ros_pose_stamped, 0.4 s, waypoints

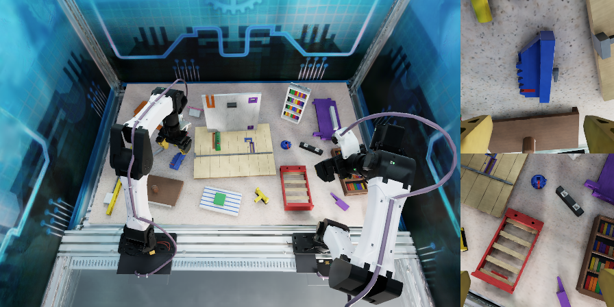R 199 -305 252, 52 24 -82, 42 -91 0, 93. L 340 230 86, -24 8 -97, -35 -94 1, 68. Camera -152 -7 942, 48 2 -88, 0 -100 -2
right_pose: {position: {x: 0.1995, y: -0.3054, z: 0.2519}, orientation: {x: -0.932, y: -0.205, z: -0.293, w: 0.065}}
right_gripper: {position: 0.0930}
left_pose: {position: {x: 0.3402, y: 0.2305, z: 0.0865}, orientation: {x: -0.976, y: 0.177, z: 0.128, w: 0.017}}
left_gripper: {position: 0.0676}

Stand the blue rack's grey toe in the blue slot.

right_pose: {position: {x: 0.2000, y: -0.3046, z: 0.2516}, orientation: {x: -0.932, y: -0.197, z: -0.297, w: 0.065}}
left_pose: {position: {x: 0.3459, y: 0.2285, z: 0.0442}, orientation: {x: -0.976, y: 0.178, z: 0.126, w: 0.018}}
left_gripper: {position: 0.0613}
